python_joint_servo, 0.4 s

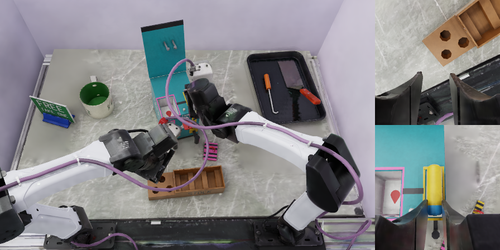R joints 46 92 68 -10 26 16, 362 -30 195, 83 23 -50, 27 -96 1, 19. L joints -60 73 61 -55 -13 -28, 153 97 153, 36 -21 -91, -49 -87 1, 35. Camera -174 22 975, 50 -3 -87, -2 -100 3
right.servo_j([0.803, 1.604, 1.183, -0.173, 0.460, 0.275])
right.gripper.move(0.019)
left.servo_j([-1.041, 1.280, 1.059, -0.966, -0.222, -0.481])
left.gripper.move(0.035)

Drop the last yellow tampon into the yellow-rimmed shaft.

right.servo_j([0.806, 1.606, 1.174, -0.159, 0.467, 0.280])
right.gripper.move(0.000)
left.servo_j([-1.049, 1.284, 1.053, -0.958, -0.240, -0.486])
left.gripper.move(0.034)
